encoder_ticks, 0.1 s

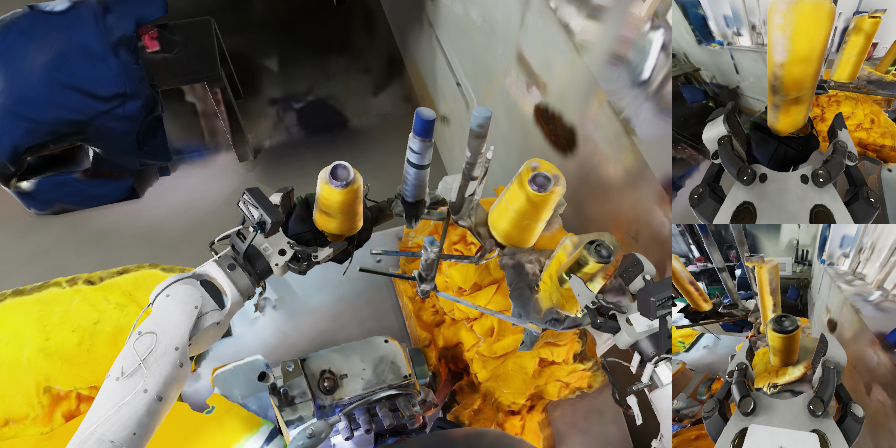R joints -99 -83 134 -121 -53 -39 31, 409 -426 333, 99 14 -4, 14 -99 0, 84. L joints 32 -73 -31 -58 46 -29 11, 595 -55 308, 47 -88 0, -88 -47 0, 110. Camera 167 18 1061, 48 -11 -87, -22 -98 0
926,1104,3572,672,1440,1600,2395,84,2408,1220,1695,1386,2568,1721,2176,110

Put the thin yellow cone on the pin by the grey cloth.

864,1117,3604,628,1498,1614,2401,85,2430,1284,1679,1293,2540,1729,2141,110
